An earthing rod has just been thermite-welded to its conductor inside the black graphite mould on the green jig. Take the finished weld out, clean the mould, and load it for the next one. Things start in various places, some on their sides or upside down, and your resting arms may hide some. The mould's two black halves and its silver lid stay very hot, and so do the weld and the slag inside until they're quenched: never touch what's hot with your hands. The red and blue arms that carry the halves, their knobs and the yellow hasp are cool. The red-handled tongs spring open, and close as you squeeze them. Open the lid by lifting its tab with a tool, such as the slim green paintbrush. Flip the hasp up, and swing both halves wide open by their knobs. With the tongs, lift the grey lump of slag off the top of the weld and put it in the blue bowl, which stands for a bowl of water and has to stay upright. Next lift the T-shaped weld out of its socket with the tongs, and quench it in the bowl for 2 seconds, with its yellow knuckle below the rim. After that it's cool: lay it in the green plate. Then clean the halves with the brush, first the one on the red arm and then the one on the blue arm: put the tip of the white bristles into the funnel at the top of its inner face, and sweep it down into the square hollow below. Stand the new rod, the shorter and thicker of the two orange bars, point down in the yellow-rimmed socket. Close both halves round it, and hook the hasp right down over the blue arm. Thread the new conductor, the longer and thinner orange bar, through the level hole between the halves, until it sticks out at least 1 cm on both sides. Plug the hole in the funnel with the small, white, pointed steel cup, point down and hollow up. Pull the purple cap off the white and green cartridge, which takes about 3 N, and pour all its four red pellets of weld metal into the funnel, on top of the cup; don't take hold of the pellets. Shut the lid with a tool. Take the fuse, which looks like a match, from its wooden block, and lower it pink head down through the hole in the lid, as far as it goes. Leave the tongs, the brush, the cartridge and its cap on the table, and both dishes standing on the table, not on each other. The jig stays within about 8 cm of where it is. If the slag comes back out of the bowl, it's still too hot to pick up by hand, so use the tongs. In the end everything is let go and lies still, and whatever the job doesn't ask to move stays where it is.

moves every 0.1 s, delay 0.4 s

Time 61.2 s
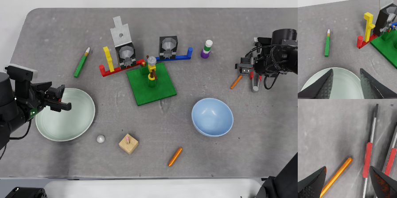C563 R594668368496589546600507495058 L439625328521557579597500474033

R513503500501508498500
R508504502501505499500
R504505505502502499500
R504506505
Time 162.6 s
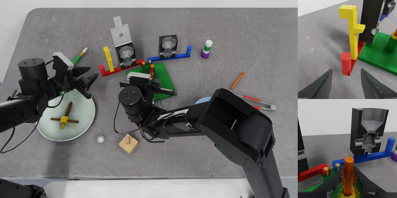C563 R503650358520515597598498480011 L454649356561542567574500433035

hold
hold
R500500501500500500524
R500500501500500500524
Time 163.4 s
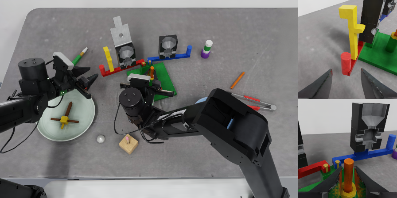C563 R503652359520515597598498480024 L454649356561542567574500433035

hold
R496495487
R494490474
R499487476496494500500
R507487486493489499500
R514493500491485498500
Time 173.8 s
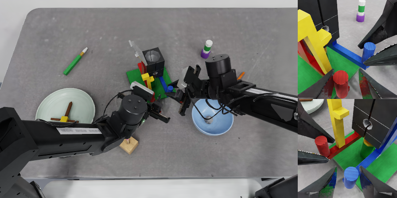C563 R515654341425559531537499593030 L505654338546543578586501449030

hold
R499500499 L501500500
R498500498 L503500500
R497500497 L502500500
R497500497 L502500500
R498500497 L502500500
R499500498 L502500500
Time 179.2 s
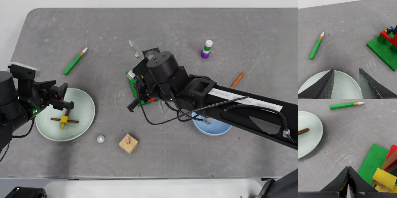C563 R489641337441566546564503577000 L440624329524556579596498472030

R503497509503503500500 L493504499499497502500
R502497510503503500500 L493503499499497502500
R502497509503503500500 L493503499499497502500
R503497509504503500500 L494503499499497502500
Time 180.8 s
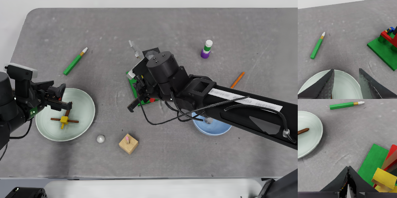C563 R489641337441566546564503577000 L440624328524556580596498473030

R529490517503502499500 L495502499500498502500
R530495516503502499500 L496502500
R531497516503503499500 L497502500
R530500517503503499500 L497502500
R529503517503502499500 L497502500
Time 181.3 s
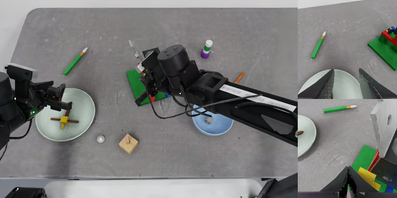C563 R495637341441565548565503576000 L439624328523556580596499473030

R529507516504502499500 L497502500
R527510516504502499500 L497502500
R524512516504502499500 L497502500
R523513515504502499500 L497502500
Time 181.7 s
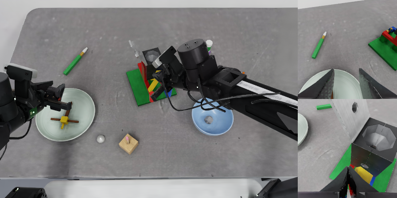C563 R505637344441565548565503576000 L439624328523556580596499473030

R520516514504502499500 L497502500
R517517513504502499500 L498501500
R511510512504501499500
R508505510503501499500
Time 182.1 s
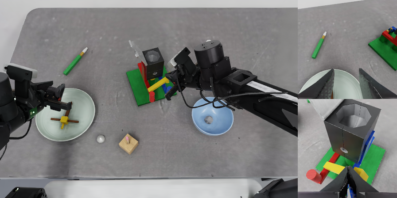C563 R515643347441565548565503576000 L439624328523556580596499473030

R506504509503502499500
R507507509503502499500
R507509509503502499500
R507508509503502499500
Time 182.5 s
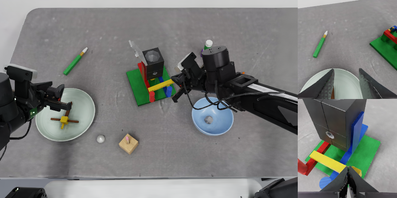C563 R519649349441565548565502576000 L439625328522556580597500474030

R507507509503502499500
R506503509503502499500
R506502508503503499500
R506502507502503498500
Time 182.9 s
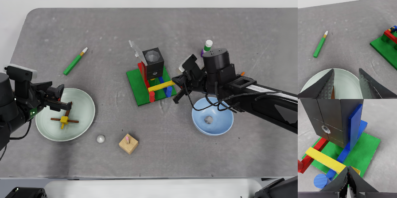C563 R520652349441565548565502576000 L439625328521556580597500474030

R506502506502503498500
R506502506502503498500
R504495506502503498500
R502488505501503498500
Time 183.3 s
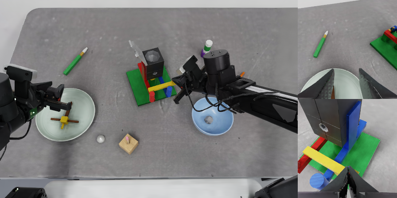C563 R520653350440564549565502576000 L439625328521556580597500474030

R502490505502503498500
R504494507502503498500
R505498508502503498500
R505498508502503499500
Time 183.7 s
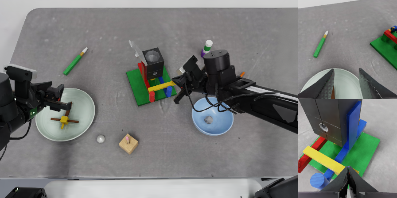C563 R520652349441564549565502576000 L439625328521556580597500474030

R504498508503503499500
R504498508503503499500
R504498508503503499500
R504498508503503499500
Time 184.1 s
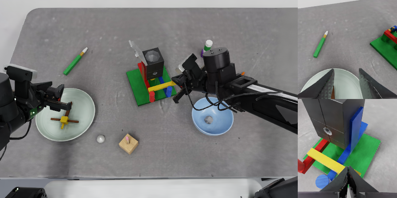C563 R520651349441565548565502576000 L439625328521556580597500474030

R505498508503503499500
R504499506502502499500
R503499504
R502500503
R502500503
R502500503
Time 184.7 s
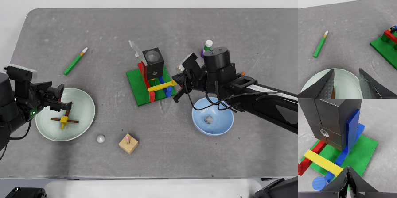C563 R520650350442564550566501575000 L439625328521556580597500474030

R502499503
R502499503
R502499503
R502499503
R501499503
R501499502
R501499502
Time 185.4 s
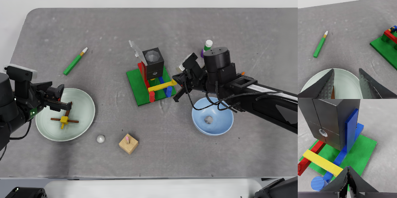C563 R521650350442564551566500575000 L439625328521556580597500474030

R501499502
R501499502
R501499502
R501499502
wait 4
R504488496
R508476492
R516477494496506500526
R521487497491511500526
R523505501487516499518
R522514504487518500500
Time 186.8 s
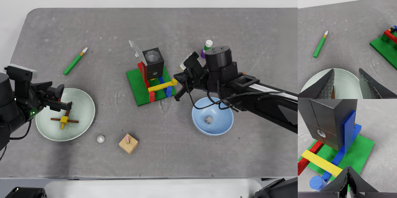C563 R522647350443564552567499575000 L439625328521556580597500474030

R522517505487519500500
R522516506488520500500
R522515505489520500500
R523515504489520500500
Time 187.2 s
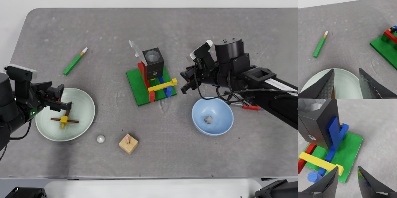C563 R529643351450568553576505564025 L439625328521556580597500474030

R524515504489521499500
R524514504490521499500
R525514502491521499500
R525514501491522499500
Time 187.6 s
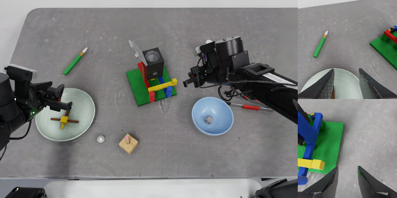C563 R537649353464576553589512543026 L439625328521556580597500474030

R525514500492522499500
R526513499492522499500
R527512499492522498500
R527512498493522498500
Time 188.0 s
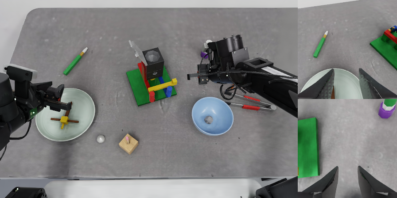C563 R546654356478583552597515517026 L439625328521556580597500474030

R527512496494522497500
R527511496494522497500
R528509496494523496500
R528509495495523496500
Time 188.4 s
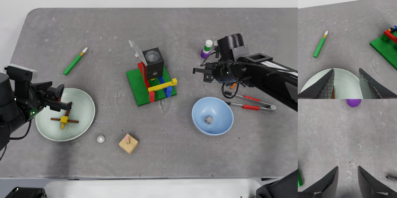C563 R555658356493588548599513490026 L439625328521556580597500474030

R529509493495523495500
R529509493496523495500
R525511494497519496500
R520512496498514496500
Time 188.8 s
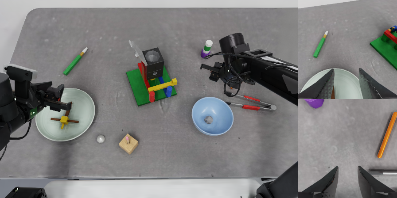C563 R565662356508591542592509463026 L439625328521556580597500474030

R516511497498510497500
R512508498499507497500
R508507500499505498500
R505507501
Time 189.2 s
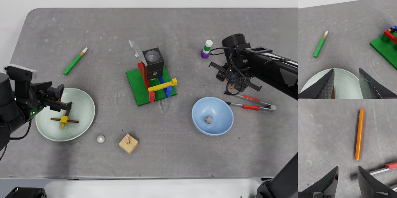C563 R574666355522591534581503441026 L439625328521556580597500474030

R505508501
R505507501
R504507500
R504508500
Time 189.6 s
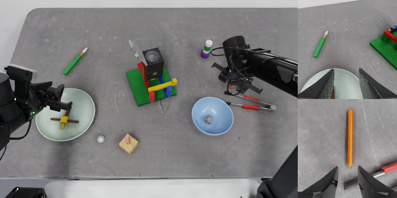C563 R577669355525591531576501436026 L439625328521556580597500474030

R503507498
R503504497
R502502497
R502502497
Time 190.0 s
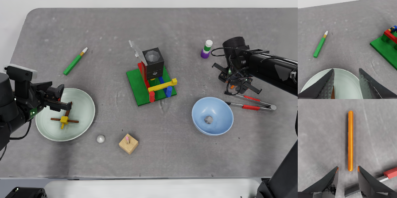C563 R578671357526591532576501435026 L439625328521556580597500474030

R502502497
R502502497
R502502497
R502501497
R502501497
R501501498
R501500498
hold
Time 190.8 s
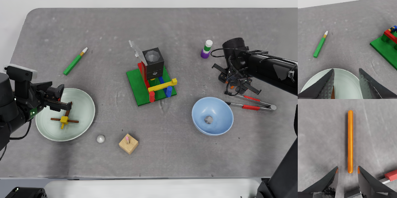C563 R578673357526591531576501435026 L439625328521556580597500474030

hold
hold
hold
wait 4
R500503500
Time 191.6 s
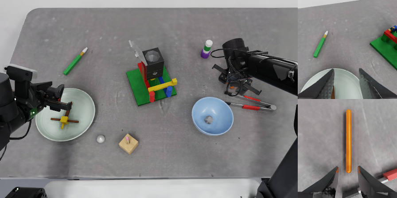C563 R578673356527591531576500434026 L439625328521556580597500474030

R501506501
R501506502
R500507503
R500507503
R500507503
R500504503
R500502502
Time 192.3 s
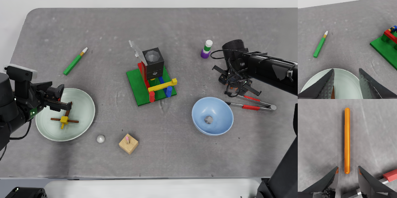C563 R579674356527591530575499434026 L439625328521556580597500474030

hold
hold
hold
hold
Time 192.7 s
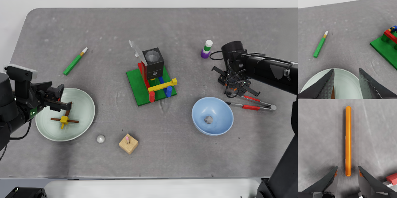C563 R579676356527591530575499434026 L439625328521556580597500474030

hold
hold
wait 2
R499500499
R499500498
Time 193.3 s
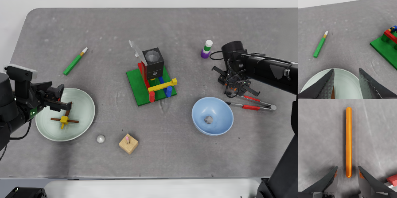C563 R579676357527591531575500434026 L439625328521556580597500474030

R499500499501500501475
R499499500501500501475
R498499501501500501488
R498499501500500501494
R498499501500500501494
R498499500500500501494
R498485500
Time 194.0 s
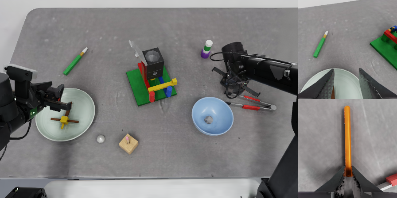C563 R579677356527591531575499434007 L439625328521556580597500474030

R498472500
R488460498501496502494
R477459494501492502494
R461463486501487503494
R453466482501484503494
R450468477501482504494
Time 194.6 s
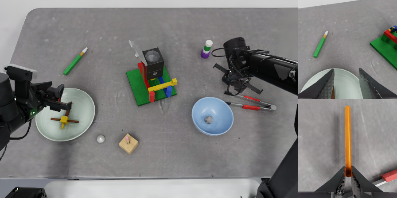C563 R579670357527591531576500435007 L439625328521556580597500474030

R452469473501481504494
R460475474501483503494
R467481476501485503494
R470485478500486503494
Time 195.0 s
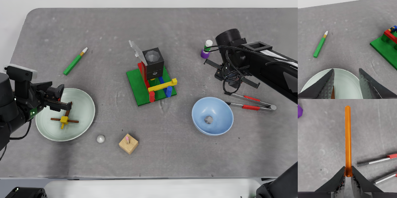C563 R565656352518591538586504448007 L439625328521556580597500474030

R479489485500491502494
R477490486501490502494
R472489484501488503494
R465488481501486504494
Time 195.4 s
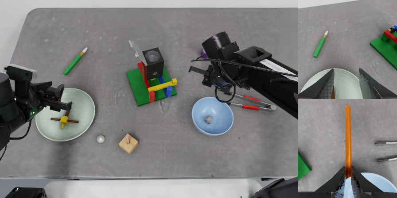C563 R550647343506590543594508468007 L439625328521556580597500474030

R478493488500491503494
R478494487501490503494
R473492483501487504494
R467492481501485505494
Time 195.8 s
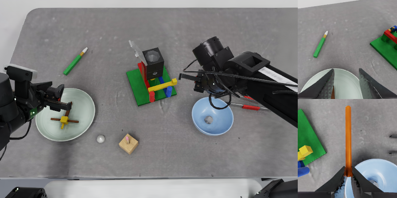C563 R540643337498590544598511482007 L439625328521556580597500474030

R468498483500484506494
R470503484499483506494
R477502489499486505494
R480503492499487505494
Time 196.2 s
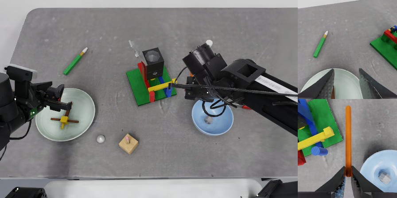C563 R531641331489589543599514496007 L439625328521556580597500474030

R482505493499488505494
R483506493499488505494
R485503495499490505494
R490500497500493504494
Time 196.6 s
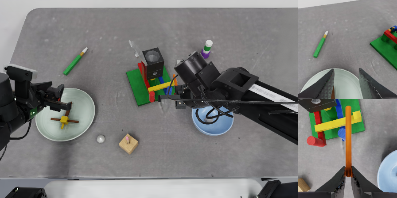C563 R522643326477589538597519514007 L439625328521556580597500474030

R492499501500496503494
R493498505500497502494
R492497507500497502494
R491497507501497503494
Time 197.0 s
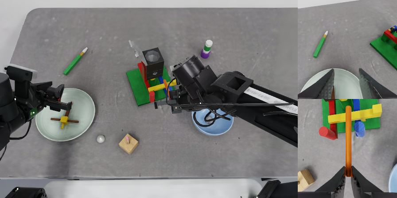C563 R518646324469589533594524525007 L439625328521556580597500474030

R491497506501497503494
R493496505500497503494
R495495503500498502494
R496496501
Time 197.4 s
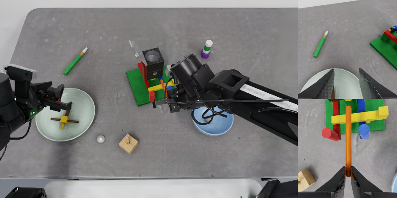C563 R516647325467589531593524528007 L439625328521556580597500474030

R497497500
R497497500
R497496500
R497496500
